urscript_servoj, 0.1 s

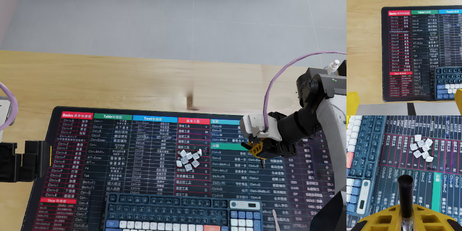R joints -4 120 110 -90 -35 -105, 372 -179 162, -11 59 -80, 99 16 -2, 9. L joints 13 76 97 -84 7 11, 271 291 313, 47 -2 -88, 0 -100 2, 94. Camera 75 0 852, 47 2 -88, 6 -100 1
servoj([-0.0640, 2.0945, 1.9154, -1.5676, -0.6133, -1.8394]) # right
rq_move(230) # right
servoj([0.2203, 1.3287, 1.6994, -1.4622, 0.1224, 0.1843]) # left
rq_move(0) # left

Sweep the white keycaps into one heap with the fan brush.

servoj([0.0031, 2.0225, 1.8340, -1.4622, -0.4349, -1.7326]) # right
rq_move(255) # right
